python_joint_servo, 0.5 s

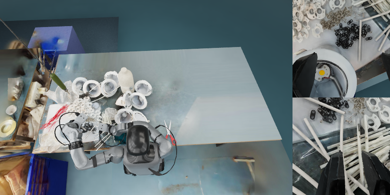R joints -97 23 61 32 75 52 -31, 207 265 55, 37 63 -68, 93 -27 26, 23. L joints 104 85 122 -1 -34 40 -74, 187 389 174, 39 1 -92, -56 -79 -25, 80. Camera -129 -23 1151, 46 -2 -89, -4 -100 0
right.servo_j([-1.700, 0.401, 1.065, 0.563, 1.316, 0.912, -0.542])
right.gripper.move(0.023)
left.servo_j([1.814, 1.481, 2.132, -0.015, -0.590, 0.691, -1.292])
left.gripper.move(0.080)

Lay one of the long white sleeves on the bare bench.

right.servo_j([-1.712, 0.407, 1.064, 0.553, 1.311, 0.906, -0.544])
right.gripper.move(0.022)
left.servo_j([1.817, 1.480, 2.135, -0.014, -0.592, 0.689, -1.291])
